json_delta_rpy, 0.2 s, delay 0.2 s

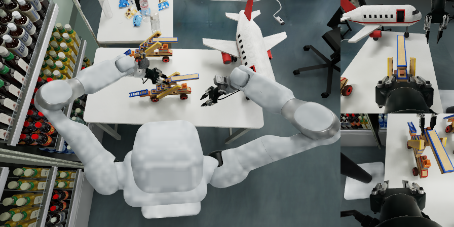R 369 -219 206, -2 47 -88, 99 -9 -7, 41. L 511 -39 209, 2 -70 -72, -100 -4 1, 31. Camera -27 -25 1216, 32 -1 -95, -6 -100 -1

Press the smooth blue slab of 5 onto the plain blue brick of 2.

{"right": {"grip": 0.47}, "left": {"position": {"x": 0.9, "y": -0.5, "z": -5.5}, "rotation": {"roll": -0.3, "pitch": -0.2, "yaw": -0.4}, "grip": 0.00}}
